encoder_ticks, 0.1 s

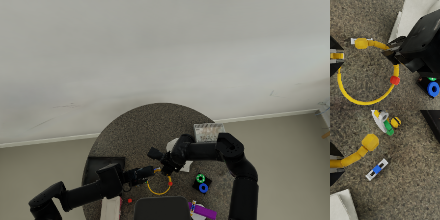R joints -80 -20 114 -88 -101 50 -14, 366 -30 103, -1 19 -98, 86 -50 -11, 12. L joints -36 50 -69 -128 25 63 -19, 332 81 135, 18 -42 -89, -98 -18 -11, 9. Camera 48 -6 1388, 48 -3 -88, -4 -100 1
1140,1818,3346,1043,903,2615,1892,12,1643,2611,1262,597,2338,2763,1829,9

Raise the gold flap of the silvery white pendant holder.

1157,1801,3368,1022,900,2620,1858,0,1643,2646,1265,590,2339,2740,1818,0
